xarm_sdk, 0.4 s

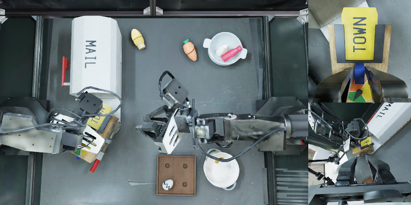R 1 25 265, 6 85 -52, 66 -43 -62, 26. L -18 200 140, 10 -6 -99, -48 -88 0, 16. Camera -8 0 851, 11 -1 -99, 0 -100 1
right.set_servo_cartesian([1.5, 25.3, 264.6, -130.4, -36.0, 22.4])
right.set_gripper_position(360)
left.set_servo_cartesian([-17.8, 199.6, 139.7, 179.8, -6.3, -28.6])
left.set_gripper_position(221)

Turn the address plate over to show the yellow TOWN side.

right.set_servo_cartesian([-0.3, 26.1, 277.9, -131.7, -37.0, 22.8])
right.set_gripper_position(366)
left.set_servo_cartesian([-13.5, 196.6, 146.6, 178.5, -7.4, -14.6])
left.set_gripper_position(0)
